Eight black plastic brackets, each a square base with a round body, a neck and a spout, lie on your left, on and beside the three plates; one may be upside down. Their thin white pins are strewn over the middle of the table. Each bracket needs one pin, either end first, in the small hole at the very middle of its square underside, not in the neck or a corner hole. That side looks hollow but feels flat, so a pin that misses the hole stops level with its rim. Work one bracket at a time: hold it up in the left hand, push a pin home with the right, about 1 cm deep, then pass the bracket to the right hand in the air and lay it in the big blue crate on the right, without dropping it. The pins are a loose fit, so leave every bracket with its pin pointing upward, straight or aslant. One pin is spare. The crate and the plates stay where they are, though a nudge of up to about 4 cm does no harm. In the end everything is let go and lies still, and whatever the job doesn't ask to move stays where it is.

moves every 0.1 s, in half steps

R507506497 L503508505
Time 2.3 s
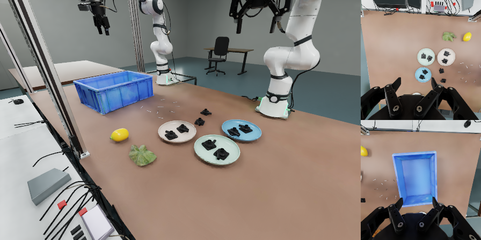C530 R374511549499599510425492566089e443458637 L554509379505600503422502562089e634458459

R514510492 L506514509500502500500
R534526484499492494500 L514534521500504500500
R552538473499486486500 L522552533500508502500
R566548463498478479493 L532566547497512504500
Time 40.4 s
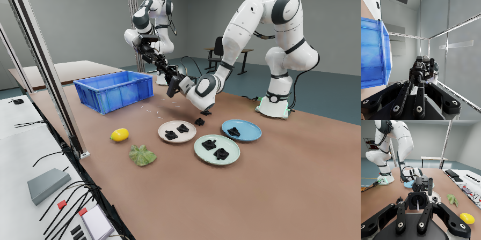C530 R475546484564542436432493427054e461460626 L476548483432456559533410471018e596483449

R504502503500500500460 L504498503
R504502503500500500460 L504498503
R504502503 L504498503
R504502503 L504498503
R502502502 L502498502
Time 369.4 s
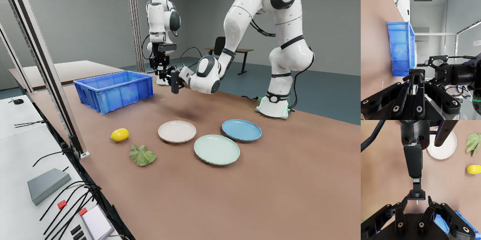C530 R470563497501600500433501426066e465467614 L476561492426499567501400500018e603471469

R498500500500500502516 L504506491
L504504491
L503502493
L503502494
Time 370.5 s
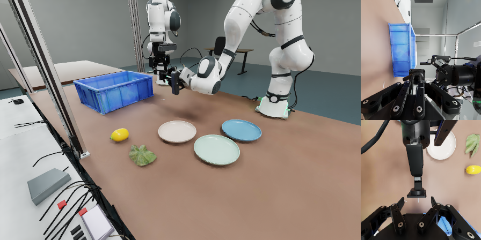C530 R470563496501600499433500426082e465466614 L476562491425500566500400500018e602472468

R499486496480500478500 L501484494508500510490
R502482500473498469500 L502478490512500512490
R502474509469496460500 L501478486514500515490
R501468516465496457500 L499480486511498516490
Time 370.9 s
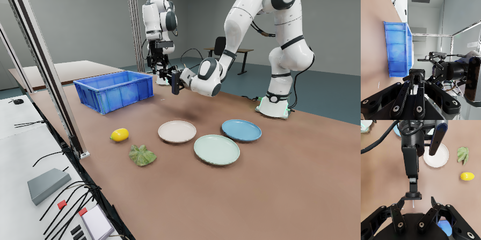C530 R470561492513598485433498426082e463465617 L477559489426492566505400494018e602472467

R501464518465496457500 L496480487511498518490
R503464519463496459500 L496480489511498518490
R509464516463496459500 L496480491511498518490
R512464512463496459500 L494482489511498518490
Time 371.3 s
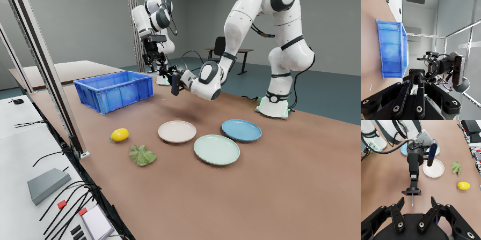C530 R470557490533589468433498425082e460461624 L478555487426483565511402487018e600474465

R512464510465498461500 L494480489510498520490
R511464506465498461500 L492480488510498520490
R511462504462498462500 L490480488510498520490
R512462502462498462500 L486480487510498520490
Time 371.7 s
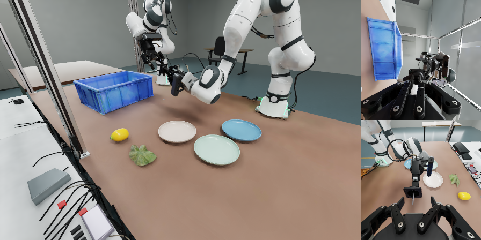C530 R471553489550574454434498425082e458460627 L478552486428473564519404480018e598476463

R510460502460498462500 L484480487510498520490
R512460502460498462500 L484480489510498520490
R513460505466498465500 L485484491509498518490
R513460505469498468500 L485486491507498518490
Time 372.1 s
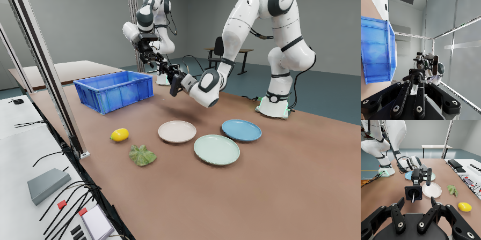C530 R471549487560555443433496426082e456460627 L478549484430463561526407474018e596478461

R511464504474498475500 L485488493505498515490
R511468504478498478500 L485490493504498513490
R511476504485498485500 L486494497502498511490
R509482504488498490500 L488498500501498508490
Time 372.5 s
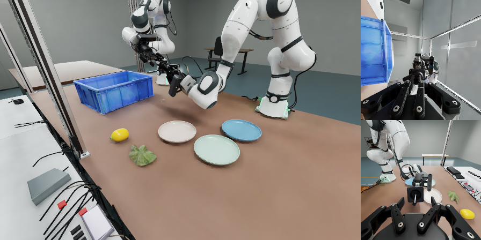C530 R472547487565546439433496426082e456460627 L478547483431459560529409471018e595480460

R512488500491498492500 L488500500499498506490
R515490495493498493500 L488500500499498506490
R518494493493500495500 L488498500499498506490
R521498488493500495500 L490500500
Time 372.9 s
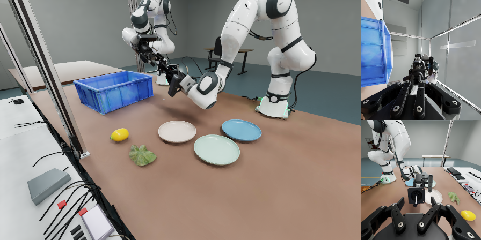C530 R473547486566544439433496426082e456460627 L477547483432458560531409472018e594481460

R521498486493500495500 L494502501
R519500485495500495500 L496502499
R515496486494500497500
R511492486494500497500
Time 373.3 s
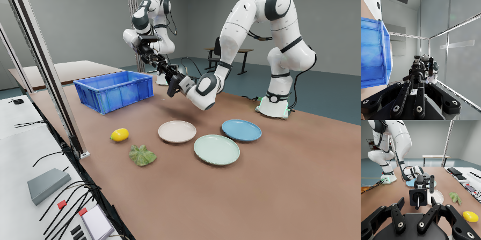C530 R475548486566544439434497425082e456460626 L476547483432457560532410472018e593482460

R508490487494500497500
R506490487494500497500
R506490489494500497500
R506490489494500497500
R506492491494500497460
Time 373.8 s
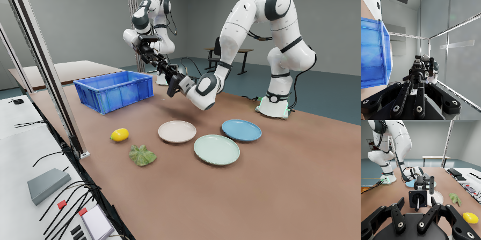C530 R475547485566543439434496425082e456460626 L476547483432457560532410472018e593482460

R503494494496500497460
R500496498496500497460
R498498500498500498460
R500498502500500498460
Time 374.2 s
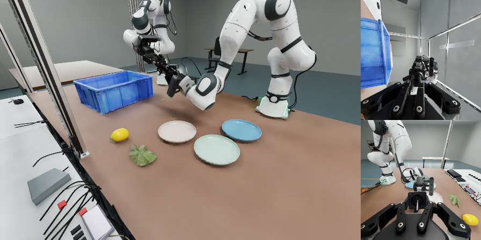C530 R475547484566542438433495426054e456460625 L476547483432457560532410472018e593482460

R500500502500500500460
R500500502500500500460
hold
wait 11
L502500502500500500522
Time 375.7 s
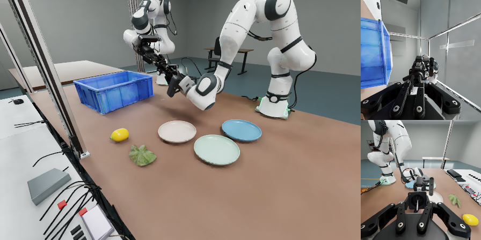C530 R475547484566542438433495426054e456460625 L476547483432457560532410472018e593482460

L502500502500500500522
L502500502500500500522
L502500502500500500514
L502504500
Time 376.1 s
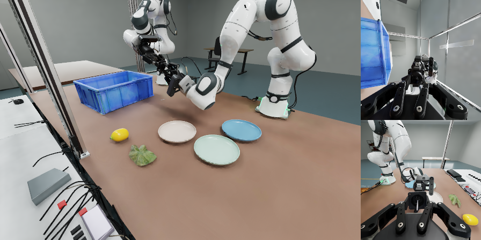C530 R475547484566542438433495426054e456460625 L476546483432457560533410472040e593481460

L502506500
L502506500
L500504500
hold
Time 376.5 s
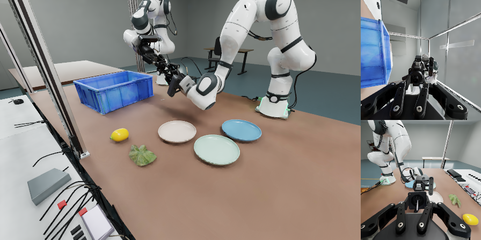C530 R475547484566542438433495426054e456460625 L477547483432457560532410472040e594481460

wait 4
R493498505 L505506495
R484500509 L510508490
R457502523505500505490 L530514471
R433504534508500510490 L549518454
R414506547515498517490 L568510441
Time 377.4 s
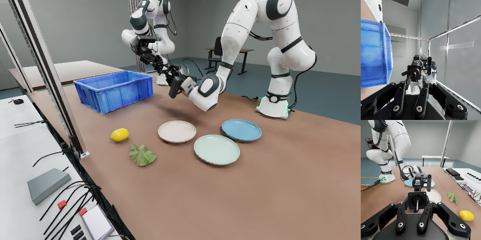C530 R469549486565545438433494426054e455460626 L479549479431457558532410471040e594481458

R409502554519498518490 L578502439
R410500556523498519490 L582494440
R437498543518500513490 L564488461
R439500542518500513490 L558482470
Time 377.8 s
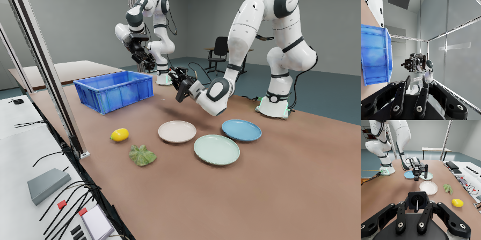C530 R456549492560555442434494425054e453459630 L488549470431457558532410471040e597480454

R435506545519500516490 L556480474496506501500
R421510550523500519490 L560478473496506501500
R433504540519500516490 L551482475
R431502542519502516490 L549482477
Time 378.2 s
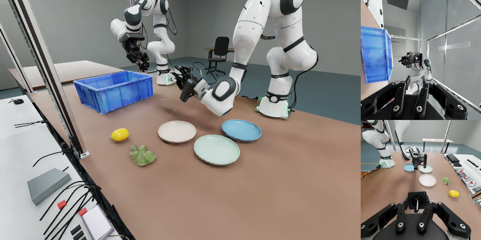C530 R446551498555565447435494424054e452458632 L493547465431458558532409472040e600478453

R427502543521502516490 L544484480
R418504548523502519490 L544484482
R432500538517500515490 L539486487
R429498542517500515490 L534486490
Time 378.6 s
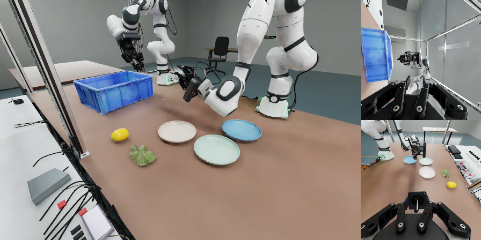C530 R437553503550572453436495424054e451458634 L497546463431458558532409473040e602476452

R426498545521502518490 L530488493
R419500552523502520490 L527488495
R435496541519502518490 L525490497
R435494545519502518490 L521492498
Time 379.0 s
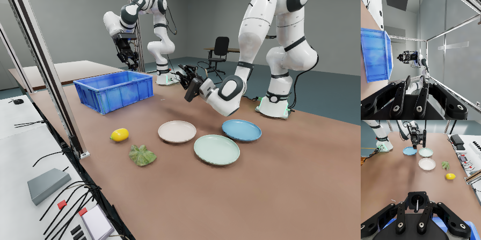C530 R426554511543581460437495423054e449457637 L498546461431458558533409473040e603476452

R433496553521502518490 L520492500
R425498561523502520490 L518492501
R438496549517504517490 L518492501
R439496554517504517490 L518492501
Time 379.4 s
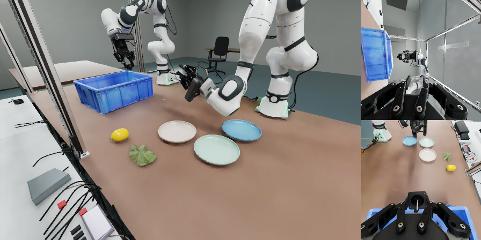C530 R418555517536587466437496422054e449457639 L499545462431458559532409473040e603476452

R437498564519504520490 L514494499
R435500575522502522490 L511496498
R447498563519504518490 L504498499
R450496570517504517490
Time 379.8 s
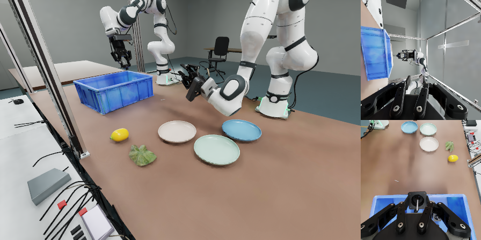C530 R409556527528593475438497421054e448456642 L501545461432458560532409473040e604475451

R451498576519504520490
R445500587520504522490
R458498572517504517490
R459496576517504517490
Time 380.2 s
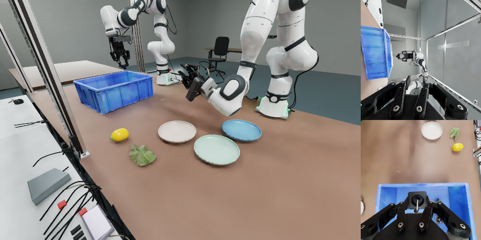C530 R402557537519597483439498421054e448456647 L501545461432458560532409472040e604475451

R458498582519504520490
R455498591520504524490
R464496575515504519490
R465496577513504519490
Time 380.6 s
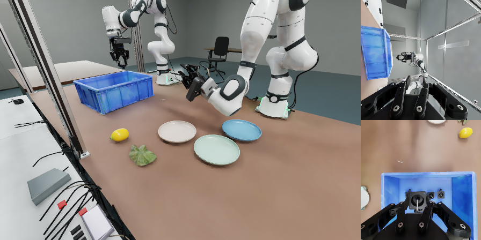C530 R396559548511599492439500421054e448455652 L501545461432458560532409472040e604475451

R464498583515504519490
R458500594516504521490
R468498575513504519490
R470504576508504514490
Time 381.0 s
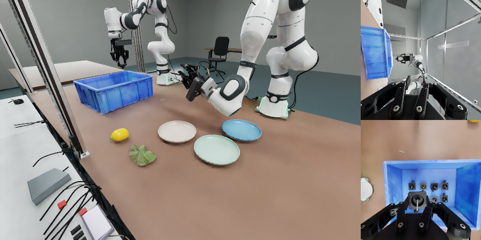C530 R392560559504600499439501420054e449455657 L501545461432458560532409472040e604475451

R467510577504504509490
R462516584501504506490
R467512569499504506490
R466524565497502506490
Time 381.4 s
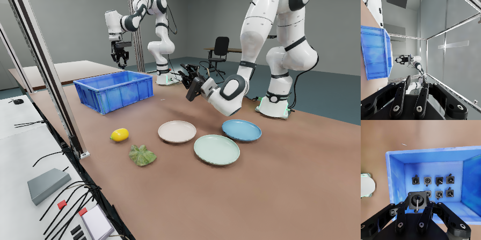C530 R388564569504600501438503422054e449455662 L501545461432458560532409472040e604475451

R464536560497500507490
R462548562497498507490
R468540549497498507490
R472548542497498507490
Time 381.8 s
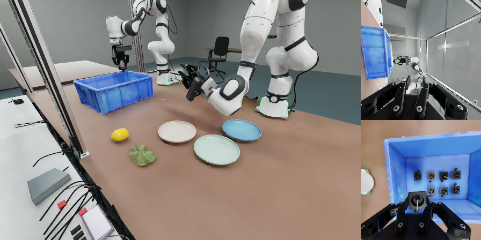C530 R385571578504600501437503422054e449456665 L501545462432458560532409472040e604475451

R473556536497498507490
R471570535497498507490
R472558529499498508490
R471568523501498508490
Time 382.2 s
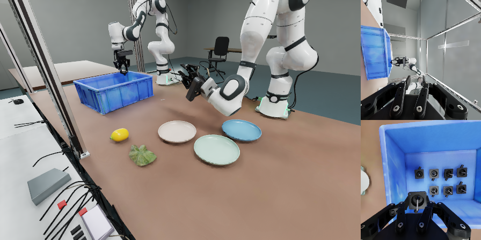C530 R384579584504600499437502422054e448456666 L501545462432458560532409472040e604475451

R471576515501498508490
R470590511501498508490
R470574507503498507490
R476578500503498507490
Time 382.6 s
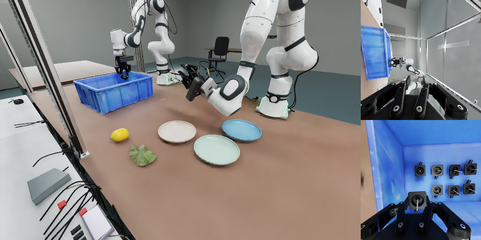C530 R383591587503600499438501422054e446456660 L501545462432458560532409472040e604475451

R479580490
R482574487
R483576491
R481574492
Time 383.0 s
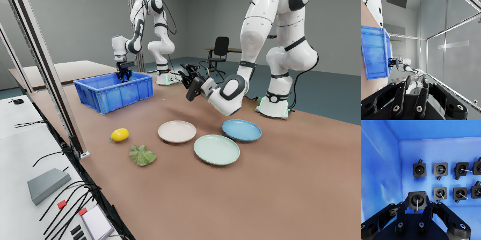C530 R383602587503600500438501422054e443456648 L501545461432458560532409472040e604475451

R479552492
R479542492
R479532490
R480528488
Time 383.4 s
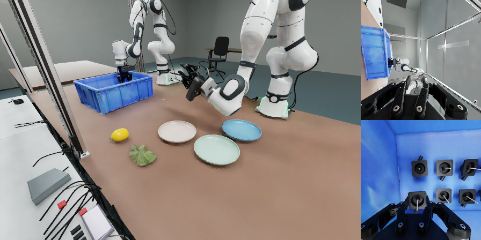C530 R382609588503600500438502422054e442458639 L501544461432458560532409472040e604475451

R480528486
R480530486
R482530487
R480524486
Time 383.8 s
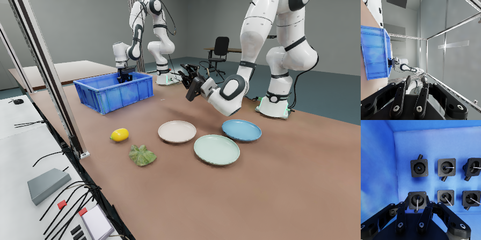C530 R383613588503600500438502422054e442459634 L501545461432458560532409472040e604475451

R480522488
R478520488
R476520485
R476520487
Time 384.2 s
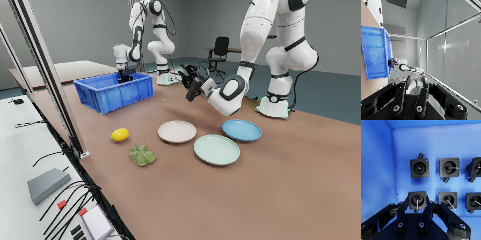C530 R383616588503600500438502422054e441460631 L501545461432458560532409472040e604475451

R474522487
R474516489
R474510489
R476504489
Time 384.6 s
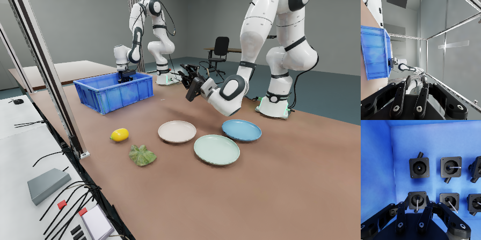C530 R383618588503600500438502422054e441461628 L501545461432458560532409472040e604475451

R476504489
R476504489
R476504489
R476504489
R476504489
R476504489499500506514
R478504490499500504513
R485504493500500502513
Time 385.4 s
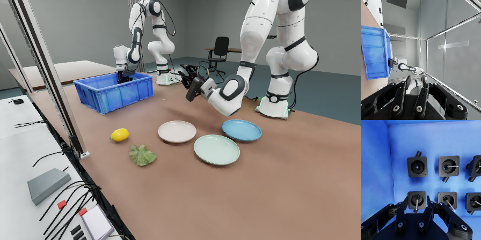C530 R382618587502600499438501422059e441461628 L501545461432458560532409472040e604475451

R485504493502500502508
R493504497
hold
hold
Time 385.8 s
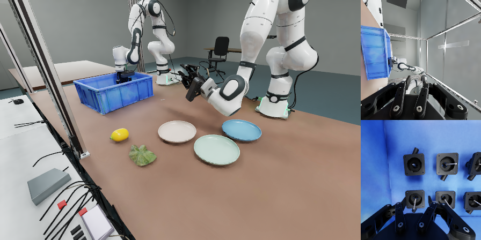C530 R380619586501600500438501421067e440463625 L501545461432458560532409472040e604475451

R504496499
R504494499
R504494499
R504494499
R504494499
R504494499
R504494499
R504494499
R504486499
R506480501
